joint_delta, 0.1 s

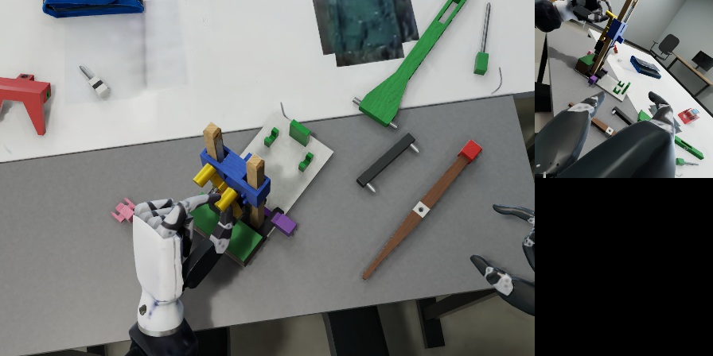R joints 7 -62 32 -25 5 -19 -44, 320 -249 177, 52 84 -16, 77 -38 51, 57, tips 21 83 175, 23 157 190, 2 93 123, -16 98 125, -34 101 121. L joints -13 20 -38 -17 33 4 45, 388 54 217, 57 -81 16, 39 43 82, 12, tips 10 96 168, 13 131 178, 20 94 118, 37 92 111, 53 94 119. Camera 182 26 1018, 27 -3 -96, -11 -99 0

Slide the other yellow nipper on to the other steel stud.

R500500500500500500500501t500500500i500500500r500500500 L492496500504499503495488t500500500
